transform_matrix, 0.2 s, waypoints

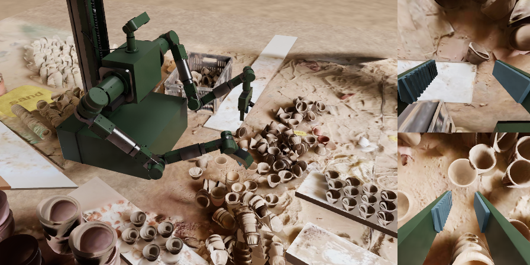R 581 -13 91, 23 44 -87, 90 -43 2, 34. L 475 395 128, 0 0 -100, -2 -100 0, 86. Camera 873 -1470 1294, -28 78 -56, 94 34 0
right matrix: 0.365 0.902 0.231 0.581 0.790 -0.431 0.436 -0.013 0.493 0.023 -0.870 0.091; gripper: 0.034
left matrix: 1.000 -0.024 0.000 0.475 -0.024 -1.000 -0.001 0.395 0.000 0.001 -1.000 0.128; gripper: 0.086

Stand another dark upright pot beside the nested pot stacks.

right matrix: 0.468 0.847 0.250 0.625 0.730 -0.531 0.431 0.004 0.498 -0.019 -0.867 0.088
left matrix: 1.000 -0.024 0.000 0.474 -0.024 -1.000 -0.001 0.393 0.000 0.001 -1.000 0.127
